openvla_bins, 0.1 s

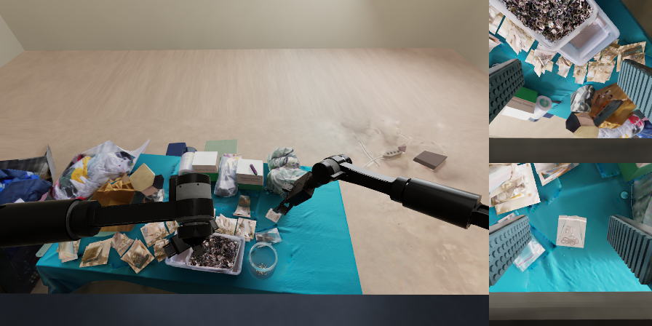R 140 161 934, -38 45 81, 45 -67 59, 69. L -161 227 705, -23 33 92, -83 43 -36, 83. Base. Camera 930, 1 -66 -75

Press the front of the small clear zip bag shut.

done
